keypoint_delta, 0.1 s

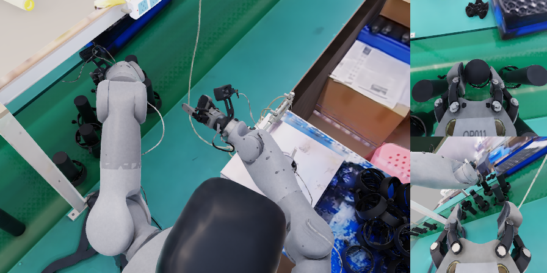R -44 891 660, -77 -2 63, 53 54 66, 83. L -395 992 870, -58 57 58, 71 0 71, 52. Camera 1164, 0 86 51, 100 0 0

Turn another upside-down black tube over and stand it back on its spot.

R506504500488539484513465513 L500522501471500470529500528
